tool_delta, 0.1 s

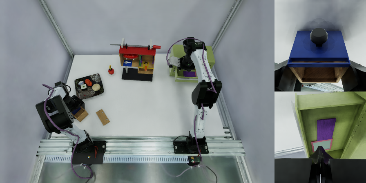R 323 769 620, 1 98 20, 6 -20 98, 0. L -402 919 389, 0 100 0, 62 0 78, 74. Camera 951, -1 86 51, 100 1 0

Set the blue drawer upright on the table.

R500500500500500500501 L497500499500500500458
